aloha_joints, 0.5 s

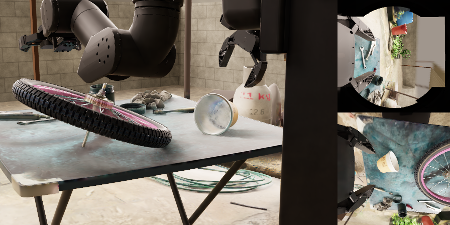R joints -2 -67 59 -157 55 77 56, 284 -211 139, 43 8 -90, 90 0 43, 108. L joints -1 8 -1 -120 8 42 -6, 584 210 234, 95 -17 -26, -17 -99 1, 108. Camera -652 706 296, 79 -59 -19, -60 -80 0
[-0.020, 0.145, -0.010, -2.092, 0.137, 0.727, -0.109, 1.00, -0.032, -1.171, 1.033, -2.747, 0.953, 1.349, 0.971, 1.00]

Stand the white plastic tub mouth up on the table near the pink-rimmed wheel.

[-0.020, 0.145, -0.010, -2.092, 0.137, 0.727, -0.109, 1.00, -0.275, -1.038, 1.418, -2.570, 1.547, 1.217, 1.470, 1.00]
